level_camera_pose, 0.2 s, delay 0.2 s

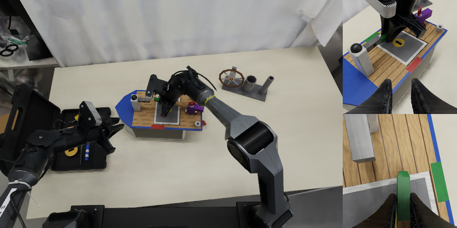R -42 720 417, -35 91 23, 24 -14 96, 13. L -178 616 272, 65 56 51, 62 0 -79, 21. Camera 866, -1 90 45, 100 1 0
R489680354465591523524486596013 L455654318565556551562500421021

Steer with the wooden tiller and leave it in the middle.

R489680341465591523480469593013 L455654318565556551562500421022
